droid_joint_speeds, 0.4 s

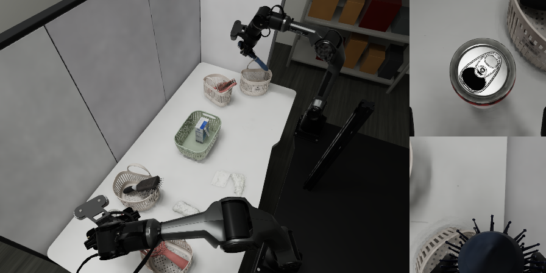R joints -6 94 -91 -23 64 -10, 382 -439 260, 37 -39 -84, 3 -91 42, 40. L joints 31 118 -103 -31 63 70, 471 454 185, 48 -25 -84, -50 -86 -3, 75. Camera 137 558 897, 25 -56 -79, -91 -41 0

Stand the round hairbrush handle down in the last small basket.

[0.00, 0.00, 0.00, 0.00, 0.00, 0.00, 1.00, 0.00, 0.00, -0.01, 0.00, 0.01, -0.01, 0.24]
